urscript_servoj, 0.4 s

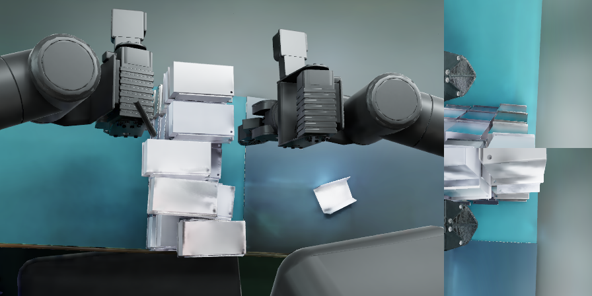R joints -60 -52 85 -119 -147 16 -76, 316 -121 86, 1 6 -100, -7 -100 -6, 0. L joints -71 46 -95 -113 150 23 73, 333 105 87, 0 -5 -100, -6 -100 5, 0. Camera 146 206 967, 16 -30 -94, -6 -96 29
servoj([-1.0439, -0.9016, 1.4915, -2.0804, -2.5603, 0.2761, -1.3200]) # right
rq_move(255) # right
servoj([-1.2339, 0.8048, -1.6605, -1.9650, 2.6174, 0.4071, 1.2677]) # left
rq_move(255) # left

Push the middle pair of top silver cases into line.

servoj([-1.0278, -0.9465, 1.5909, -2.2752, -2.4963, 0.1093, -1.3394]) # right
servoj([-1.1696, 0.8834, -1.6878, -2.1766, 2.5541, 0.2752, 1.3096]) # left
